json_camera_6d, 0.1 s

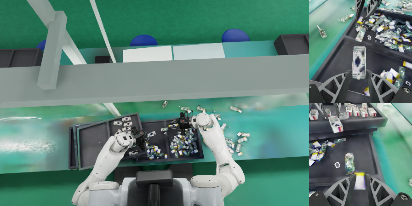R 114 154 1209, -77 21 60, 0 -95 32, 18. L -48 213 1155, 58 2 82, 44 83 -34, 22. Camera 1315, 0 -37 -93
{"right": {"position": [0.114, 0.154, 1.209], "rotation": [-0.637, -0.245, -0.730, -0.004, -0.947, 0.321], "gripper": 0.018}, "left": {"position": [-0.048, 0.213, 1.155], "rotation": [0.688, -0.552, -0.471, 0.439, 0.833, -0.335], "gripper": 0.022}}

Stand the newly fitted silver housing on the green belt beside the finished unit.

{"right": {"position": [0.137, 0.117, 1.210], "rotation": [-0.634, -0.054, -0.771, -0.212, -0.947, 0.241], "gripper": 0.002}, "left": {"position": [-0.003, 0.193, 1.185], "rotation": [0.680, -0.567, -0.464, 0.461, 0.824, -0.330], "gripper": 0.007}}
